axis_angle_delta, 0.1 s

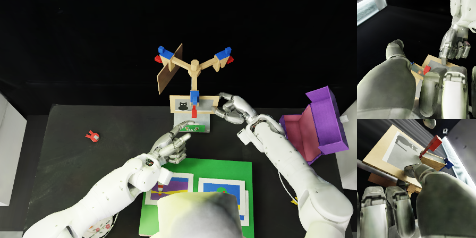R 613 -60 216, 5 99 -15, -99 7 13, 2, tips -40 -92 191, -38 -99 191, -22 -77 99, -1 -79 92, 17 -86 81. L 484 12 246, 16 -91 39, 71 -17 -69, 95, tips -60 47 197, -64 158 196, -20 76 100, 0 78 94, 19 84 83. Camera 49 44 1232, 45 1 -90, 2 -100 -1

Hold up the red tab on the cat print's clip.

right position: 0.0 0.0 0.0; rotation: -0.35 0.72 0.60 0.1; gripper: 0.0; thumb: 0.0 0.0 0.0; index: 0.0 0.0 0.0
left position: 0.5 0.0 0.2; rotation: -0.91 0.00 -0.42 1.0
